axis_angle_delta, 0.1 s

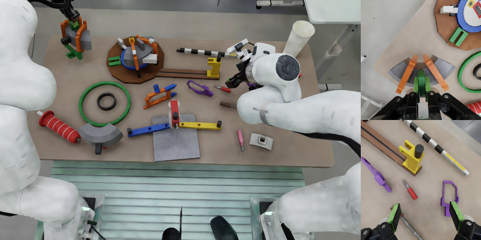R 485 -217 133, 52 19 -83, 60 -78 20, 82. L 669 423 188, 1 -2 -100, -68 -73 1, 13. Camera -150 0 1036, 44 0 -90, 2 -100 1

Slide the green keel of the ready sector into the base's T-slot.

right gripper: 8.2
left position: -2.7 -5.0 -0.7; rotation: -0.34 -0.23 -0.91 15.8; gripper: 0.0
